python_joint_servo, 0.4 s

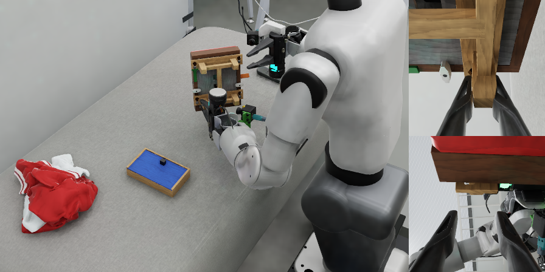R joints -2 -14 -9 -20 107 -19 73, 231 -97 197, 33 94 -1, -8 1 -100, 29. L joints -20 15 -45 8 71 4 5, 296 3 101, 79 -60 -13, -11 8 -99, 14. Camera -232 934 895, 38 -67 -64, -87 -50 1
right.servo_j([-0.038, -0.245, -0.164, -0.346, 1.862, -0.324, 1.277])
right.gripper.move(0.029)
left.servo_j([-0.344, 0.266, -0.780, 0.146, 1.231, 0.065, 0.079])
left.gripper.move(0.014)

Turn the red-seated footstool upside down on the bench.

right.servo_j([-0.094, -0.554, -0.094, -0.393, 1.761, -0.196, 1.305])
right.gripper.move(0.030)
left.servo_j([-0.323, 0.384, -0.779, -0.192, 1.189, -0.576, 0.197])
left.gripper.move(0.000)
